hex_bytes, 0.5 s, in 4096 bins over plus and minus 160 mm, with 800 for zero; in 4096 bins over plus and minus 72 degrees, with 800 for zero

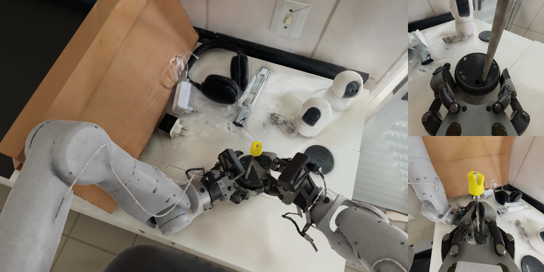R 111 699 249, -76 9 64, 64 0 77, 5. L 127 875 275, 85 25 46, 47 0 -88, 103. Camera 904, 0 92 40, 100 0 0

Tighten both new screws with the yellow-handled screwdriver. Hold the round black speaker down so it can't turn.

8B48017F480A7FF803FFF8008008008008008007DA
